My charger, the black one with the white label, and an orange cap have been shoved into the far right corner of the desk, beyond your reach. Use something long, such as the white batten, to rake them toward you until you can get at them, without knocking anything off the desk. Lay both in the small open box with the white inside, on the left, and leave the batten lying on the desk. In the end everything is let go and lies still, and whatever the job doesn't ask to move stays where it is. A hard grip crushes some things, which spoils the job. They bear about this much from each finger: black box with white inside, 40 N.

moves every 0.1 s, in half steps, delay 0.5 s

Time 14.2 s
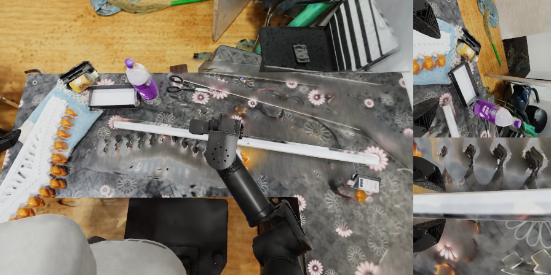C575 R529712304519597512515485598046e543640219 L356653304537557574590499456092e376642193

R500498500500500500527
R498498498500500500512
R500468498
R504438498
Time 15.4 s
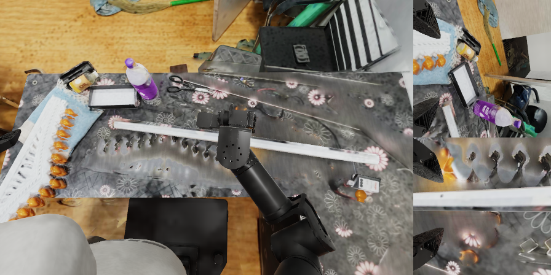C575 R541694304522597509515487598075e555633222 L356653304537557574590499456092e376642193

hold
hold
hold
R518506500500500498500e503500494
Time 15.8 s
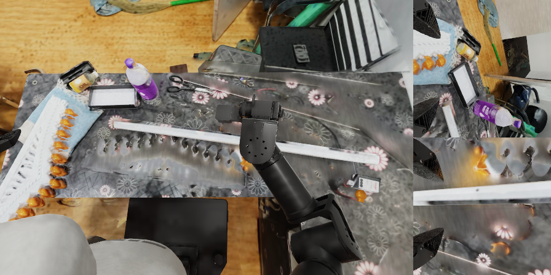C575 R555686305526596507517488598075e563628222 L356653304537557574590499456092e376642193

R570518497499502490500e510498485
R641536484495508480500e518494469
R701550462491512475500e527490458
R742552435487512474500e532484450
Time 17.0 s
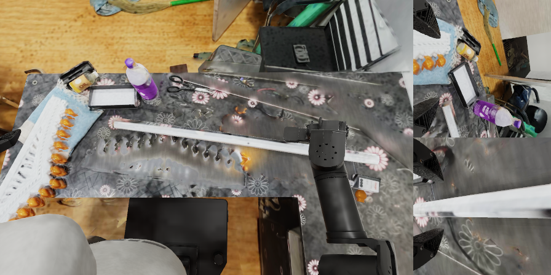C575 R636700278553585493521495598075e575619207 L356653304537557574590499456092e376642193

R505502489
R501502496
R501502496
R499502496
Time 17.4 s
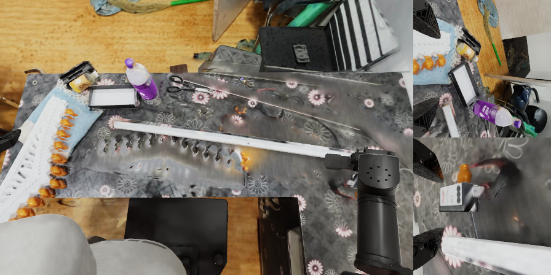C575 R656700261555583487524499597075e578616202 L356653304537557574590499456092e376642193

hold
hold
hold
hold
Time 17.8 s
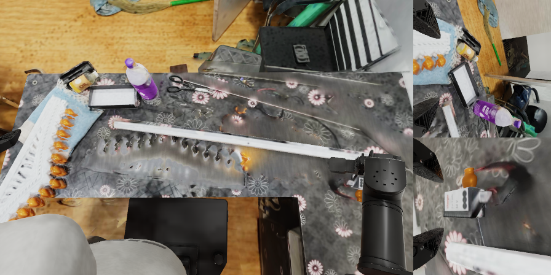C575 R657701259555583487524499597075e578615201 L356653304537557574590499456092e376642193

R500520498e495506509
R500556498500496500500e485518524
R496568499e482522531
R494540499e488512520
R500506502
hold
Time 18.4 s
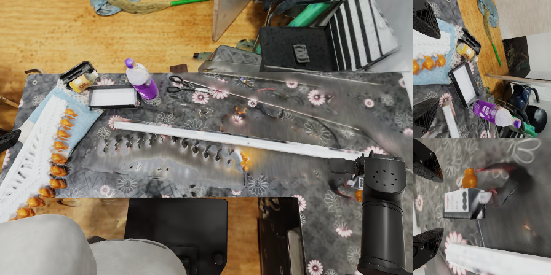C575 R657702259555583487524499597075e578616202 L356653304537557574590499456092e376642193

hold
hold
R502498500498498500460
R500500500498498500460
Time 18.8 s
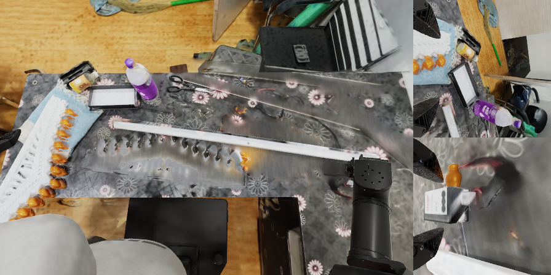C575 R657710259555583488523499597075e576618205 L356653304537557574590499456092e376642193

R500500500500500500460
R500500500500500500460
R500500500500500500460
R500500500500500500460
R496472501
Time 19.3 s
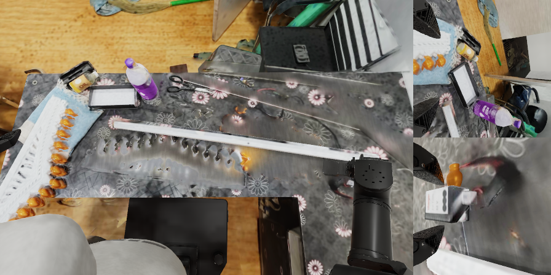C575 R657710259555583488522500598053e576618205 L356653304537557574590499456092e376642193

R490442501500496500490
R469422506502486498490
R440424508500476498490
R422434506498470500490
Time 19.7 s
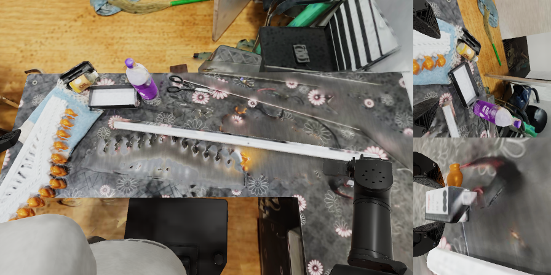C575 R656709259554583488522500598053e577617202 L356653304537557574590499456092e376642193

R420432504500472500490
R420432506500472498490
R420434506500470500490
R418434505500470500490
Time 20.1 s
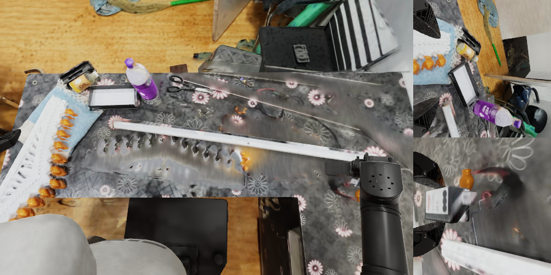C575 R649697261555583493513499599053e580612193 L356653304537557574590499456092e376642193

R420430506500472498490
R420432508500472498490
R421432510500472500490
R420432508500472500490
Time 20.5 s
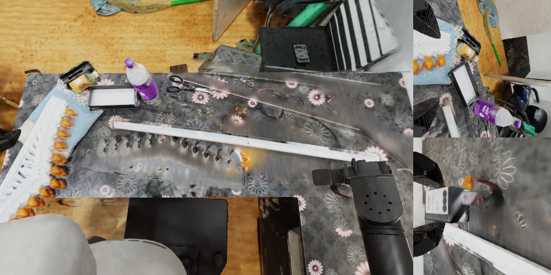C575 R632683263555583505491500600053e581606179 L356653304537557574590499456092e376642193

R421430510502472500490
R435442508502478500490
R448452507502482498490
R474474501500490498490
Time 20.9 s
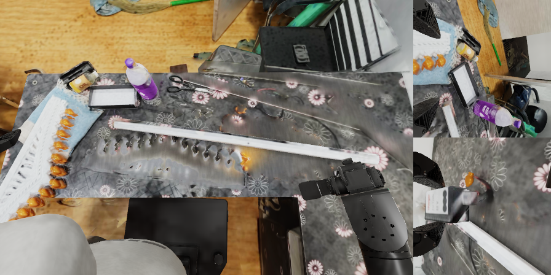C575 R615669264553583516471500596053e579602170 L356653304537557574590499456092e376642193

R494490499
hold
hold
hold
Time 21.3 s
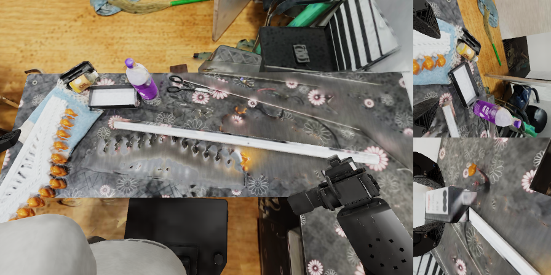C575 R600658266550583526454500589053e578600166 L356653304537557574590499456092e376642193

R498502500e498504500
R493512505500498502490e496510502
R481524510501494504490e495518505
R472536516501492506490e491526507
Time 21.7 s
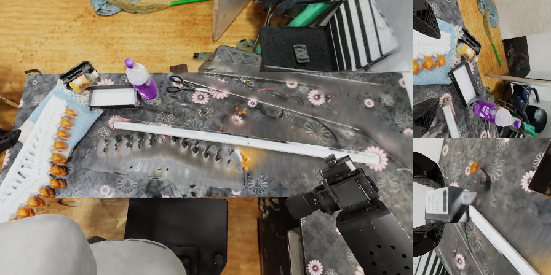C575 R600656266550583526453500588053e578600166 L356653304537557574590499456092e376642193

R459546523501490508490e489534509
R445554529501486510490e486540514
R430560535502480512490e482546518
R415566541504478512490e479552523
R397568550504474514490e476556529
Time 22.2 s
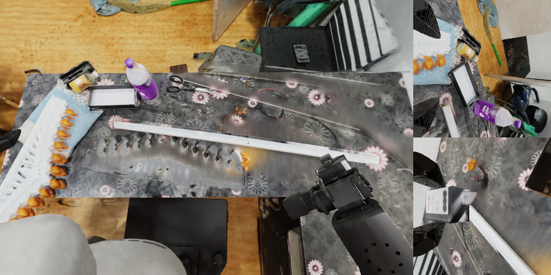C575 R596661268547584528450499587053e577603167 L356653304537557574590499456092e376642193

R376568552502468516490e475558538
R360562558504466516490e472558546
R342558561506462513490e470558552
R326550561506456513490e467556559
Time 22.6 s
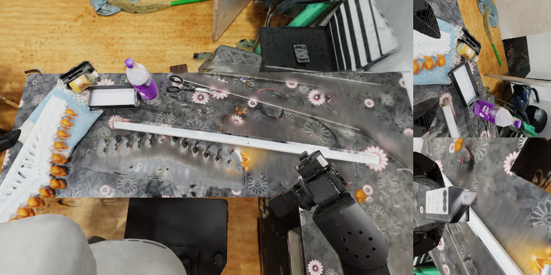C575 R583673275537586534439495579053e573612170 L356653304537557574590499456092e376642193

R312540557506452513490e466552567
R307528551507450511490e465546571
R299520540509446509490e463542573
R300512530509444507490e462536578
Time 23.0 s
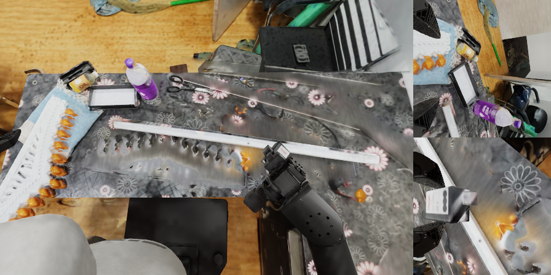C575 R555686285519588543422487561053e568623179 L356653304537557574590499456092e376642193

R305504517509444505490e462528582
R315498506510444501490e464522581
R328498492512442496490e464514579
R342500482511444494490e466508577
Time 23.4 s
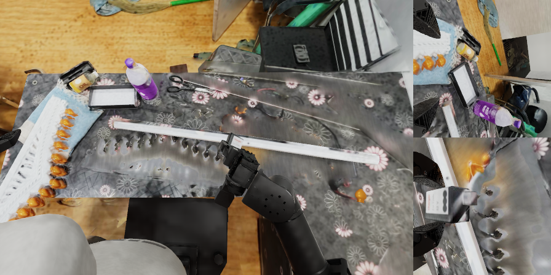C575 R516693295495586550407478528053e561632192 L356653304537557574590499456092e376642193

R364500475511448493490e467502573
R383502471511450491490e470498568
R405506468511452489490e474494564
R425510469510458487490e475492558
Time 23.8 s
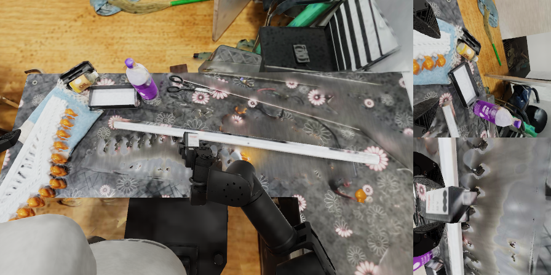C575 R479694296474583549403478487053e553637208 L356653304537557574590499456092e376642193

R442510473510464487490e478490549
R455510476509468489490e481490543
R469510482507476489490e486490534
R480508488505484491490e489492526
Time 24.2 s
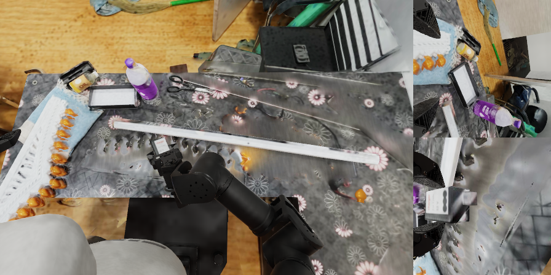C575 R454695289463582544414486452053e547638221 L356653304537557574590499456092e376642193

R489504495503490496490e494496515
R496502499e499498506
hold
hold
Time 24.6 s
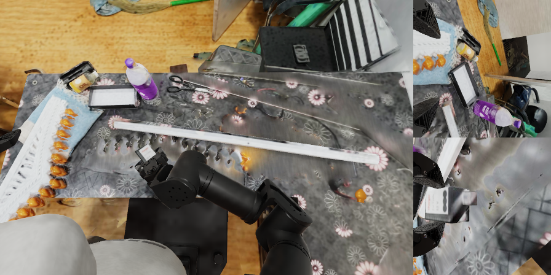C575 R445698284461583540426497433053e544636229 L356653304537557574590499456092e376642193

hold
hold
R498524502e498502498
R498568502e497506490
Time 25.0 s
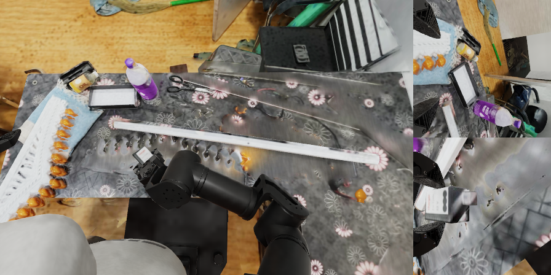C575 R444698283461583539429499430053e543636232 L356653304537557574590499456092e376642193

R501580494e496508486
R504550485e497506490
R499514492
hold
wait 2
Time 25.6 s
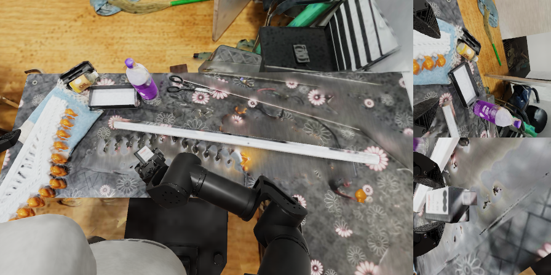C575 R444708284461583540429500430053e542636231 L356653304537557574590499456092e376642193

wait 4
R500500498500500500519
R500500498500500500519
R500500498500500500516
R500496502502500500507
R504462503
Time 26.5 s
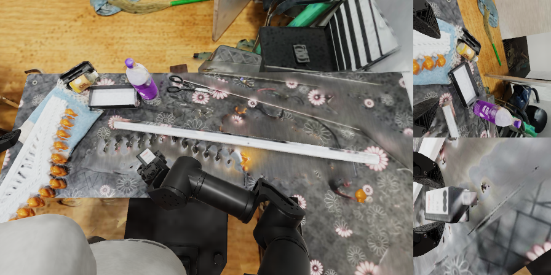C575 R444710284460583540429499430053e542636230 L356653304537557574590499456092e376642193

R506428503
R539414519502516502500
R574416529502528502500
R596428524502532500500
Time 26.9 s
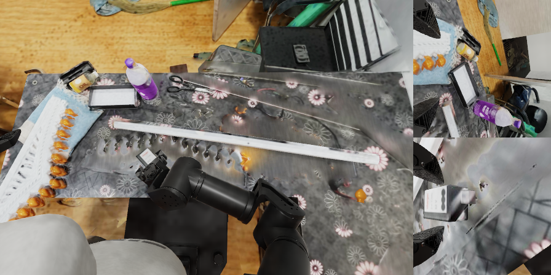C575 R444709282461583539429499430071e543636230 L356653304537557574590499456092e376642193

R598430526502534500500
R598434524502536500500
R600434525502536500500
R600434523502534500500
